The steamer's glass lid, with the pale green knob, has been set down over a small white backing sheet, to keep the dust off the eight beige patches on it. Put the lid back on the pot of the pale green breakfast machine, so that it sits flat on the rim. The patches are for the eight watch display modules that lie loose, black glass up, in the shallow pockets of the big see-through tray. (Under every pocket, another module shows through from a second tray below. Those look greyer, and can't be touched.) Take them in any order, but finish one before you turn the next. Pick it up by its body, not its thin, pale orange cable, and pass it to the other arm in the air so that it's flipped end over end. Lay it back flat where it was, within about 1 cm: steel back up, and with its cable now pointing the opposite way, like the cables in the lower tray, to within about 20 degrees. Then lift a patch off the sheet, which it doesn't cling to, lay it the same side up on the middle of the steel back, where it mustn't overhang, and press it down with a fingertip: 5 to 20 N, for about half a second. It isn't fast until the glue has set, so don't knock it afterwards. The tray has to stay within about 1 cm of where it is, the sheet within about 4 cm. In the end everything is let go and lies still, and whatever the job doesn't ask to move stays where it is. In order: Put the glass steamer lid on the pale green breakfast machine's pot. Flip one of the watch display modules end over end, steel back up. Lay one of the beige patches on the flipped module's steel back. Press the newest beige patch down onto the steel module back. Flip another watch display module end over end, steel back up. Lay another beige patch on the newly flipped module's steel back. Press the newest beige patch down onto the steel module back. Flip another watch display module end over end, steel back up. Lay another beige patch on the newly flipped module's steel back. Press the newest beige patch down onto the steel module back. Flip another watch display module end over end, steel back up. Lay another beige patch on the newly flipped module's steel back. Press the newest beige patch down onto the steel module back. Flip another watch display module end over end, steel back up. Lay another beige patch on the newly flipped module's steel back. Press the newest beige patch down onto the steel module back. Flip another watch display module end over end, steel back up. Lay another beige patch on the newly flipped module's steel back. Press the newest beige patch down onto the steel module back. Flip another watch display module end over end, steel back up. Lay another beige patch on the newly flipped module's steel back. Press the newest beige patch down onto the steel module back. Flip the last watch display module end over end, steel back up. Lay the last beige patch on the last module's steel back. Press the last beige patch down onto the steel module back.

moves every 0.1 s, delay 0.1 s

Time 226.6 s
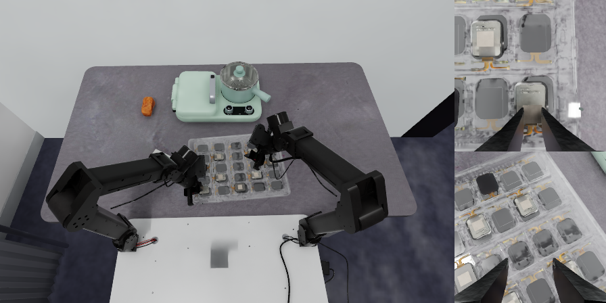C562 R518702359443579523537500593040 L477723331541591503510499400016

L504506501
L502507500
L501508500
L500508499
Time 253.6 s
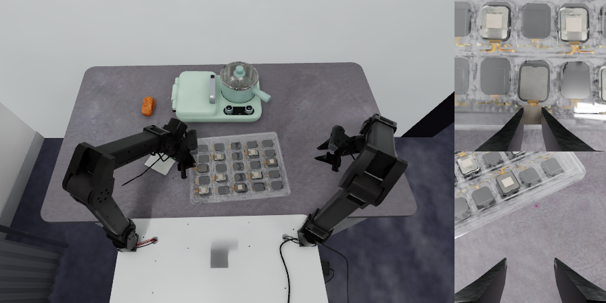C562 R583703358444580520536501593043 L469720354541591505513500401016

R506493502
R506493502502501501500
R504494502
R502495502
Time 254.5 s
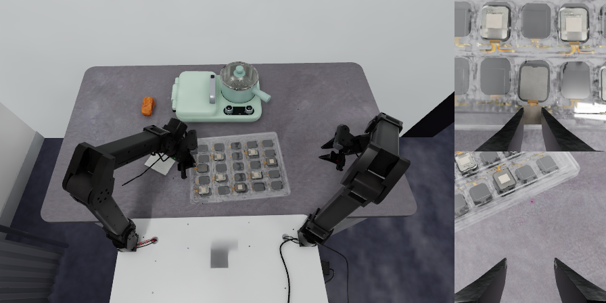C562 R586702359443580521536501593043 L469720354541591505513500401016

R499498501
hold
hold
hold
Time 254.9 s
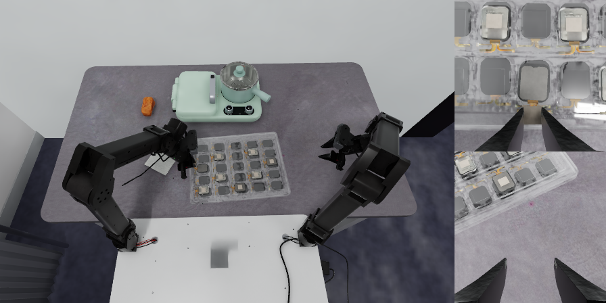C562 R586702359443579522537501593043 L469720354541591505513500401016

R500499500501500500540 L508503500500502500500
R500500500501500500540 L514506500500504500500
R500500500500500500531 L512506500500504500500
R500500500500500500512 L509506501
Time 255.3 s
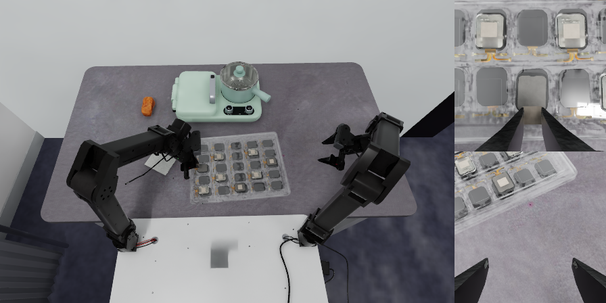C562 R586702359443579522537500593084 L473722354541591503509499400016

L508506501500503500500
L508506501
L507505501501502500500
L504506500
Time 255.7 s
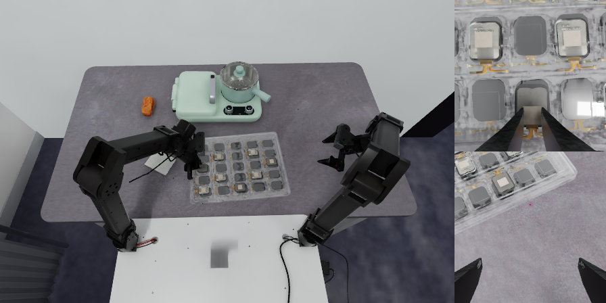C562 R586702359443579522537500593087 L476724354541591502506499400016

L502507501
L500509500
L500508499
L499505499
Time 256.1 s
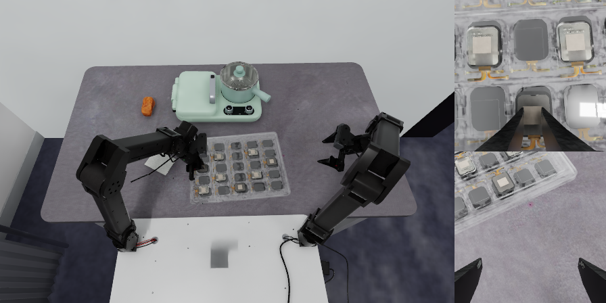C562 R586702359443579522537500593087 L477726355542591502505500400016

L498502500
L498502499
L498502499
L498502499
L498502500
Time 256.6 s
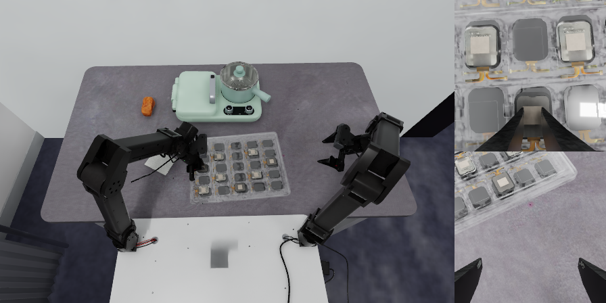C562 R586702359443579522537500593087 L477726354542591502505500400016

hold
hold
L499500500500500500514
L499500500500500500508
hold
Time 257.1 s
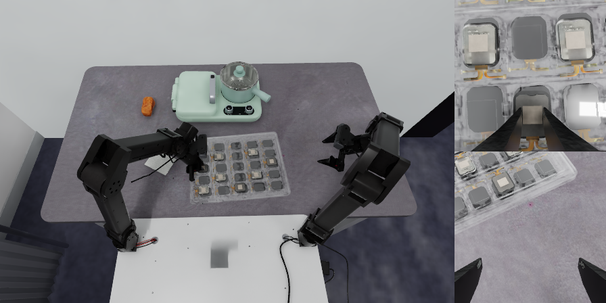C562 R586702359443579522537500593087 L477727354541591502505500400022

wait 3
L500496500
L500492500
L500493506507500500500
L501495513514500500500
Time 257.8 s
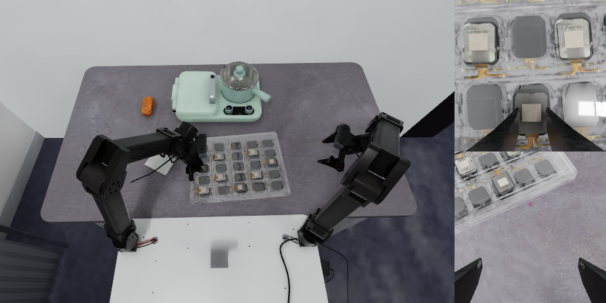C562 R586702359443579522537500593087 L476725355541591504506502400024

L501501511511500500500
L502503506506501500500
L499507500501501501500
L497510496498500503500
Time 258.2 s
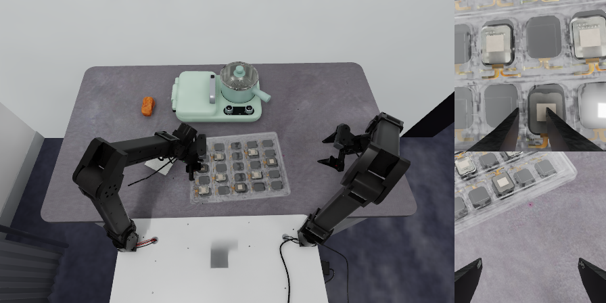C562 R586702359443579522537500593087 L476726357541591513506511401024

L496510494498500503500
L495511493497500504500
L495510494497500503500
L495510494497500503500
L495510494497500503500
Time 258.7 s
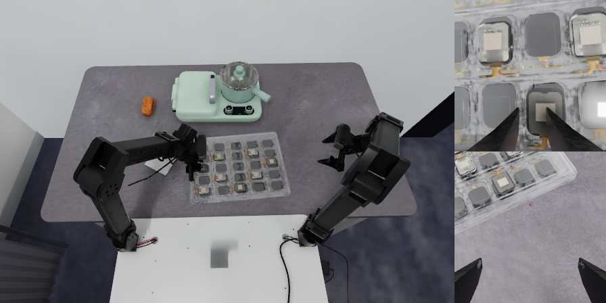C562 R586702359443579522537500593087 L476727357541591512506511401024

L495510494498500504500
L497507496499500503500
L499504497500500502500
L501493499500500501500
L502482502501500500500
L502476501
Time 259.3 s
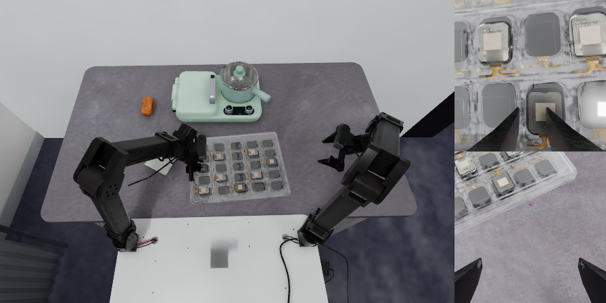C562 R586702359443579522537500593087 L476725357540591512506511401024

L502474501
L490481499
L480486499497499500500
L474487501496499500500
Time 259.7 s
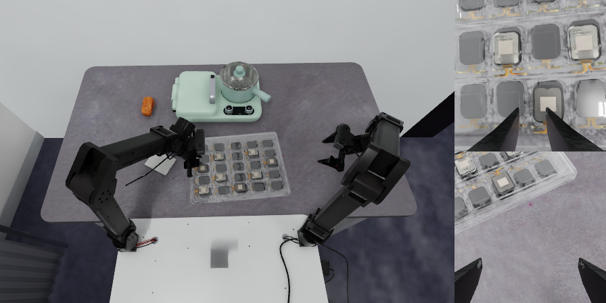C562 R586702359443579522537500593087 L473717358540591513507511401024

L475487499496499499500
L477486499497500499500
L477486499497500499500
L476487499496500499500
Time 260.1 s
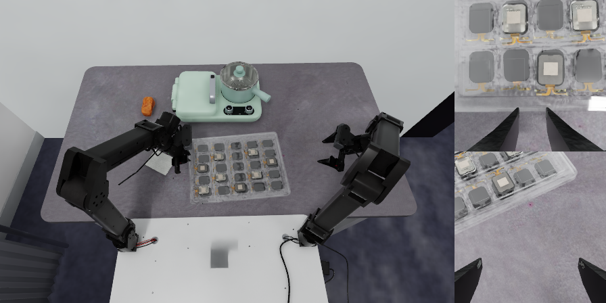C562 R586702359443579522537500593087 L464713358540591511510507401024

L476486499496500499500
L478487499497500499500
L482489499497500498500
L486490499498500498500
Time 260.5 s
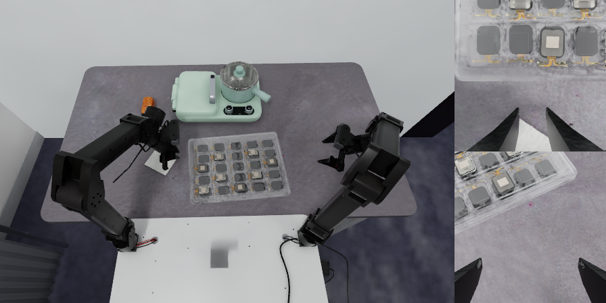C562 R586702359443579522537500593087 L453709359540592508512503401024

L493493498
L495494498
L495493499498501499500
L494493499
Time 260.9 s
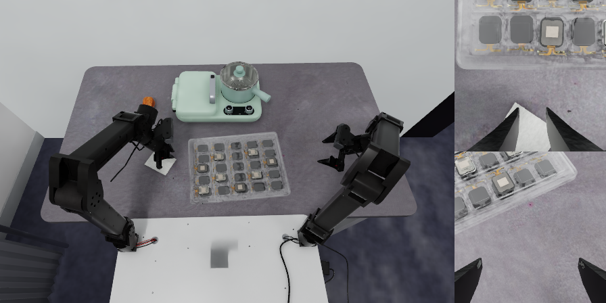C562 R586702359443579522537500593087 L450708359540591507513502401024

L495494499
L495495498
L495495499499500498500
L496495499
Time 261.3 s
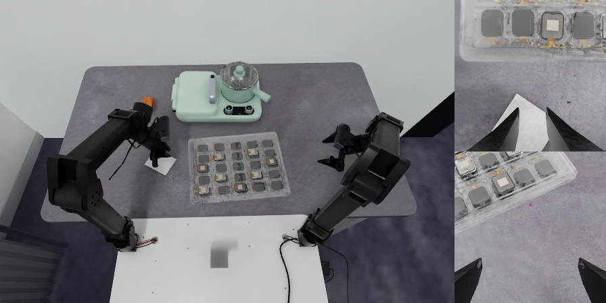C562 R586702359443579522537500593087 L447706359540592506513501401024

L499495499
L501496499
L502497499
L502497499
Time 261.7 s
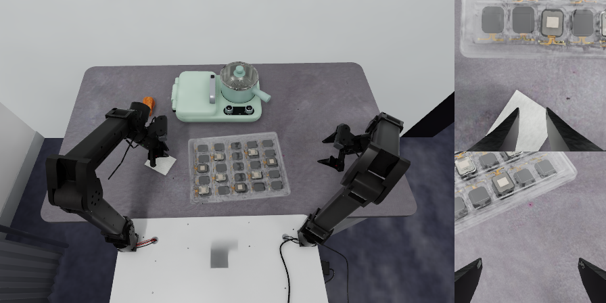C562 R586702359443579522537500593087 L446706359540592505513500401024

L502497499
L502497499
L502497499
L501498500
hold
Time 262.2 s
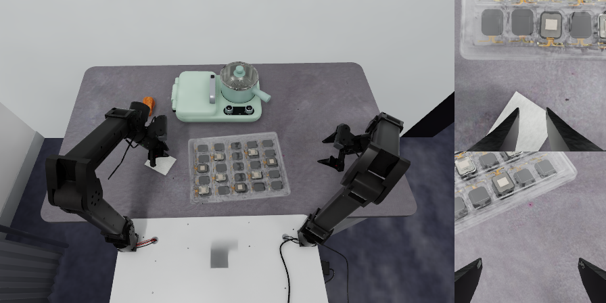C562 R586702359443579522537500593087 L446705359541591505513500401024

hold
hold
L500500500499500500540
L500500500499500500540
L500501500500500500540
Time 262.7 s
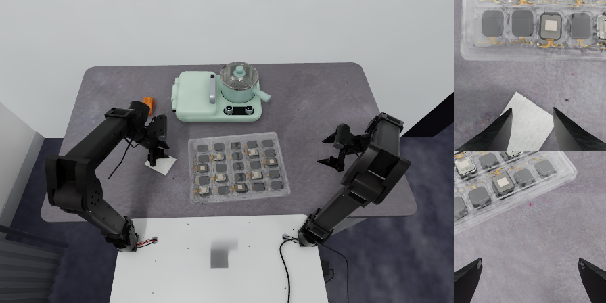C562 R586702359443579522537500593087 L446705359541591505513500401055

L500501499500500500532
L500501500500500500519
L500500500500500500508
hold
